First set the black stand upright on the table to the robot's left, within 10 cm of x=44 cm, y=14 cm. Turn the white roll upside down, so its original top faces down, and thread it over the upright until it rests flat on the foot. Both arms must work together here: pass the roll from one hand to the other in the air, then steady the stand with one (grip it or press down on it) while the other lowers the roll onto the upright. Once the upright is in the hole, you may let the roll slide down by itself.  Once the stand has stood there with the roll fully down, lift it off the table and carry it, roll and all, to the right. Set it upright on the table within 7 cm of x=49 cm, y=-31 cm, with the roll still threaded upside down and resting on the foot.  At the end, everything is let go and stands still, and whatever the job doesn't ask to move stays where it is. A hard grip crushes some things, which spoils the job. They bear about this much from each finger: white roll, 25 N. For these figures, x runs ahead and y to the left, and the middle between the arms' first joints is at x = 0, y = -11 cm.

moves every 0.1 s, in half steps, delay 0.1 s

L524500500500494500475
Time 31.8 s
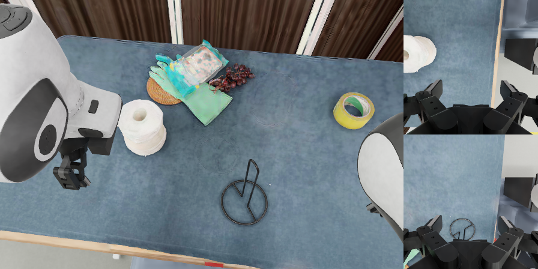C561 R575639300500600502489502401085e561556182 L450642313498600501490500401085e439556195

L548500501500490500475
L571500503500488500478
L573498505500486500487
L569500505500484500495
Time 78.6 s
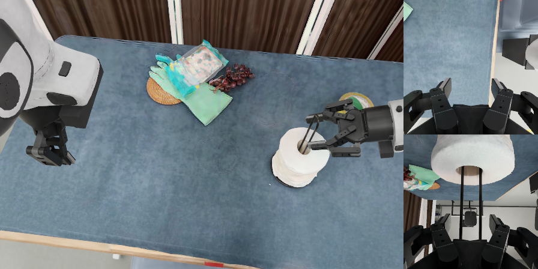C561 R562663342410542509490500401064e584558253 L447624314500600500490500401060e444557193

R567444491500500500516
R581432488500500500507
R567442489
R547460491
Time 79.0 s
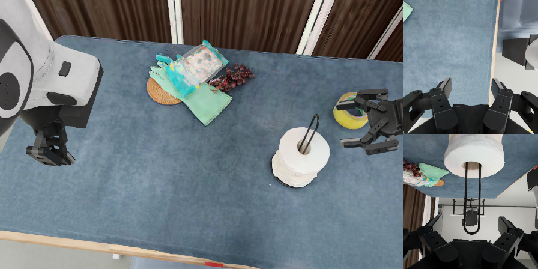C561 R576652341410542510489501401085e585557249 L447624314500600500490500401060e444557193

R516488494
R502498498
hold
hold
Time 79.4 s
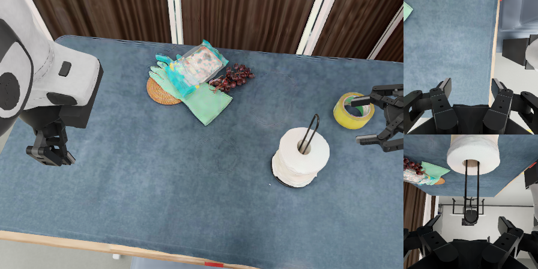C561 R580649340410542510489500401085e586557248 L447624314500600500490500401060e444557193

hold
hold
hold
hold
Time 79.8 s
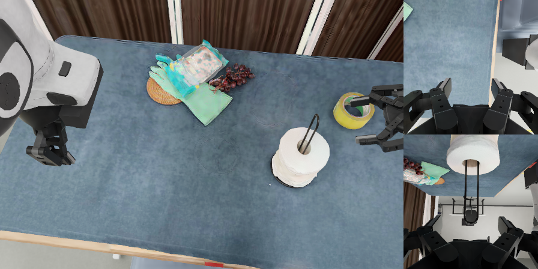C561 R580649340410542510490500401085e586557248 L447624314500600500490500401060e444557193

hold
hold
hold
hold
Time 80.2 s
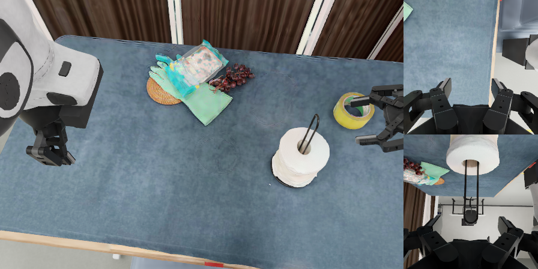C561 R580649340410542509490500401085e586557248 L447624314500600500490500401060e444557193

hold
hold
hold
hold
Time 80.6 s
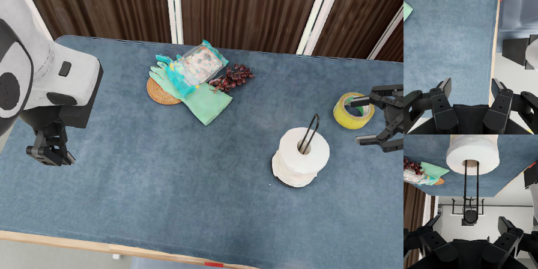C561 R580649340410542509490500401085e586557248 L447624314500600500490500401060e444557193

done
